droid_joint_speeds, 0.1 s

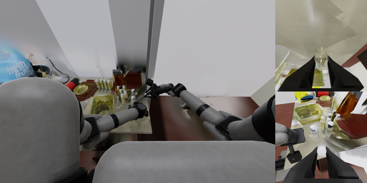R joints -16 21 -27 -84 -5 16 -56, 567 -4 143, 17 76 -63, 97 -22 0, 24. L joints -20 17 -59 -80 -66 56 -78, 453 113 17, 0 29 -96, -100 -3 0, 33. Torso joints 720. Base. Camera 64 58 706, 69 0 -72, 0 -100 0

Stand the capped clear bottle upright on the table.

[0.00, 0.00, 0.00, 0.00, 0.00, 0.00, 0.00, 0.78, 0.00, 0.22, 0.00, -0.41, 0.11, 0.04, 0.01, 0.74, 0.000, 0.000, 0.000, 0.00]
